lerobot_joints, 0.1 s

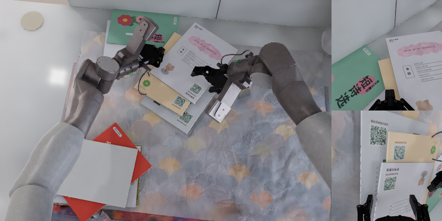R joints 74 19 -91 -42 -19 -44 38, 591 -50 47, 18 50 -84, 34 77 54, 70. L joints -49 14 44 -42 -25 20 -26, 692 87 28, 63 -54 -56, -65 -76 0, 0. Camera 163 19 962, 33 3 -94, 10 -99 0
{"right_j1.pos": 73.8, "right_j2.pos": 18.6, "right_j3.pos": -90.6, "right_j4.pos": -42.1, "right_j5.pos": -19.3, "right_j6.pos": -43.6, "right_j7.pos": 38.3, "right_grip.pos": 99, "left_j1.pos": -49.0, "left_j2.pos": 14.2, "left_j3.pos": 43.6, "left_j4.pos": -42.1, "left_j5.pos": -24.7, "left_j6.pos": 20.3, "left_j7.pos": -25.8, "left_grip.pos": 0}

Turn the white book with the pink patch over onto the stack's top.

{"right_j1.pos": 73.7, "right_j2.pos": 17.2, "right_j3.pos": -90.7, "right_j4.pos": -40.1, "right_j5.pos": -19.6, "right_j6.pos": -44.0, "right_j7.pos": 37.9, "right_grip.pos": 99, "left_j1.pos": -48.2, "left_j2.pos": 14.0, "left_j3.pos": 43.7, "left_j4.pos": -42.8, "left_j5.pos": -24.7, "left_j6.pos": 20.4, "left_j7.pos": -25.0, "left_grip.pos": 0}
